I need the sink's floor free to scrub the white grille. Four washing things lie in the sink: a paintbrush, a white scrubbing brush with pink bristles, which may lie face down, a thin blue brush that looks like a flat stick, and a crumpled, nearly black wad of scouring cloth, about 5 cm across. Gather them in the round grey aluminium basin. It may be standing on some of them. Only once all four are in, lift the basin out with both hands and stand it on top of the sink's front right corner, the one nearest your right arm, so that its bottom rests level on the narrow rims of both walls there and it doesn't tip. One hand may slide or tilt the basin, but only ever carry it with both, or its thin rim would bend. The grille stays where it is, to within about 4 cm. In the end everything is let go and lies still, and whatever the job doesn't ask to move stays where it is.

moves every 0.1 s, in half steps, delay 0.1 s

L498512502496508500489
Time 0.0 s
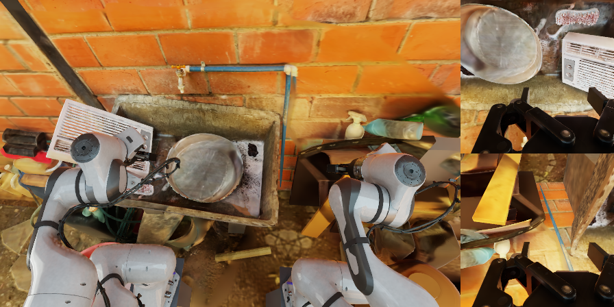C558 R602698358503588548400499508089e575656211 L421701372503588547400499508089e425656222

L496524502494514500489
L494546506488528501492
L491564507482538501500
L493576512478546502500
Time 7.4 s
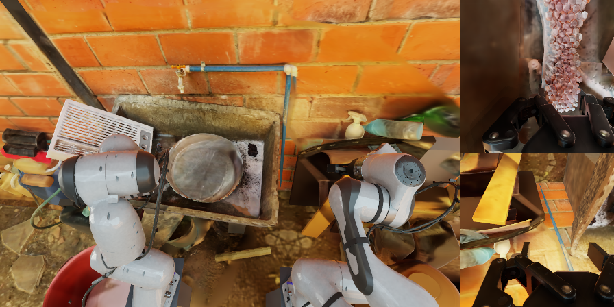C558 R602698358503588548400499508089e575656211 L404797380492600502507498600047e430638322

L502500496
L502500496
L502500496
L502500496
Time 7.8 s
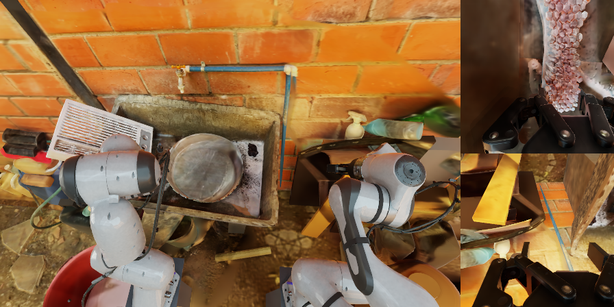C558 R602698358503588548400499508089e575656211 L404797380492600502508498600047e431638322

L502500496
L500500496
hold
hold
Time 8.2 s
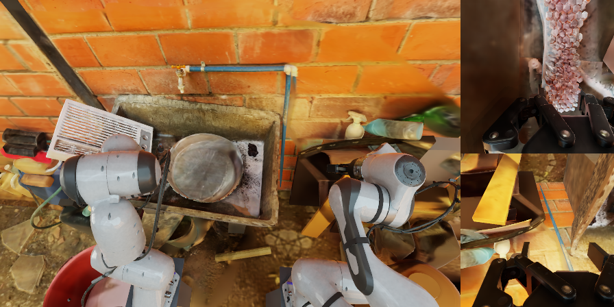C558 R602698358503588548400499508089e575656211 L404797380492600502508499600047e431638322

hold
L500486496
L500472496
L500440498
L504410504
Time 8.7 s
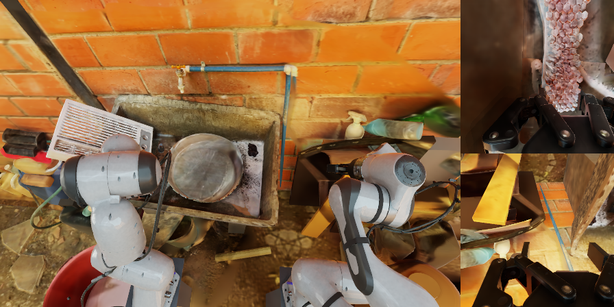C558 R602698358503588548400499508089e575656211 L403796378491600499508501600047e430636318

L513374507
L521348508506498496490
L550342508508498497490
L571342510508498497490
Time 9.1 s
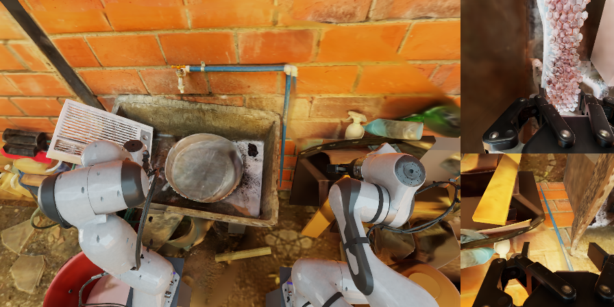C558 R602698358503588548400499508089e575656211 L404782379490599498509503600047e426632306

L587372511508500497490
L593400513508500499490
L589424515508502503490
L587444517508502507490
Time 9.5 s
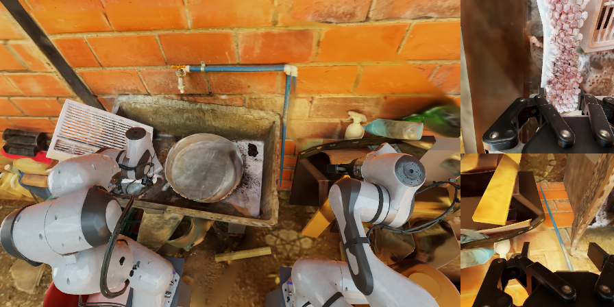C558 R602698358503588548400499508089e575656211 L418764381494600499510502600047e418629288

L589454521508502507490
L589460523506502506490
L590470525506500506490
L594476525506500504490
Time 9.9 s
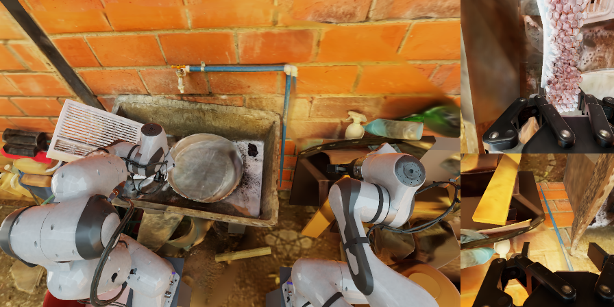C558 R602698358503588548400499508089e575656211 L431760382492600500513501599046e419629286

L596484527506500504490
L596494527504500504490
L596504529504498504490
L594510531504498504490
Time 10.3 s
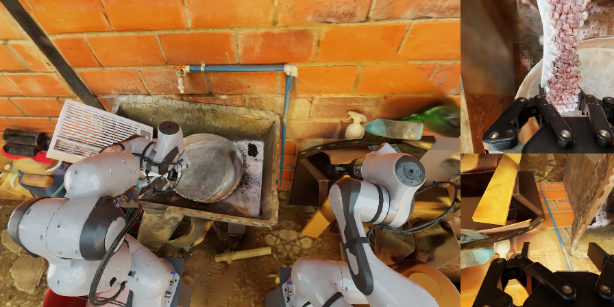C558 R602698358503588548400499508089e575656211 L446759384492600501515500599046e423629289

L594520533504498504490
L594526535504500504490
L593532537506500504490
L591544541508500503490
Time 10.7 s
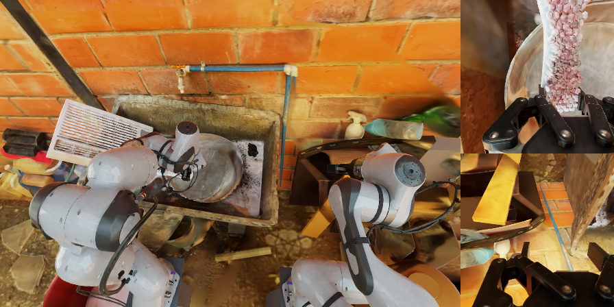C558 R602698358503588548400499508089e575656211 L459762385490599500516502599046e430629296

L587554543508500503490
L583562543508500501490
L571574540508498501490
L559580539508496501490
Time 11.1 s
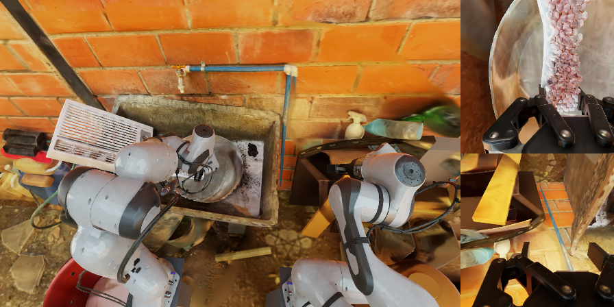C558 R602698358503588548400499508089e575656211 L471770387488599500518502598046e439632304

L547580536508496499490
L538564533508496499490
L528554530508496499490
L520544528508496497490
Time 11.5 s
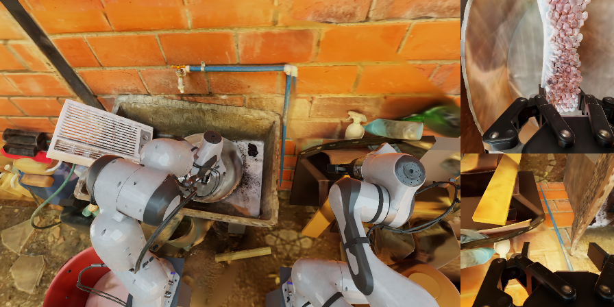C558 R602698358503588548400499508089e575656211 L475782389487599500518502598046e447636312

L516536525508496497490
L514530521508498497490
L514524521508498497490
L515520519508498495490
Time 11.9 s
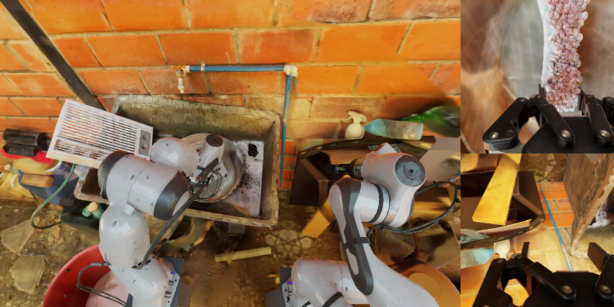C558 R602698358503588548400499508089e575656211 L475787390486599500518502598046e451638316

L515518519508498495490
L513518519508498495490
L513514519506498494490
L513510519506498494490
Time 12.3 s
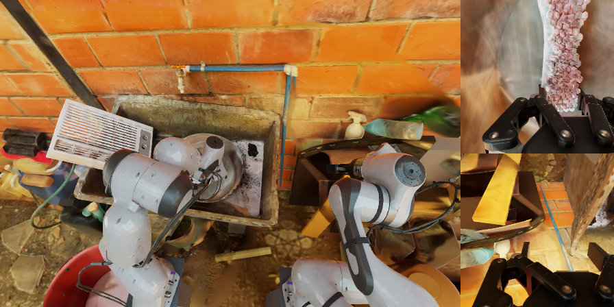C558 R602698358503588548400499508089e575656211 L475790390486599500518502598046e452640317

L513508519506498494490
L513504519508498495523
L513502519508498495523
L513500519508498495523
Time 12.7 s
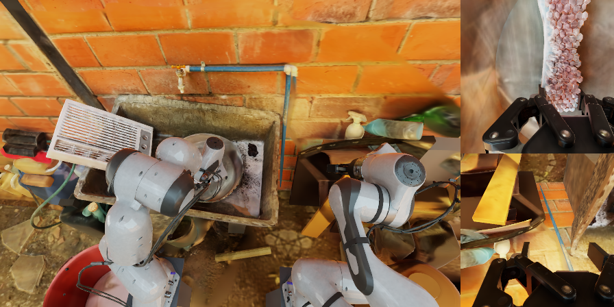C558 R602698358503588548400499508089e575656211 L475791390486599500517502598054e453640318

L511500517506498494515
L511500517506498494505
L511500517506498494500
L509500513506498496500
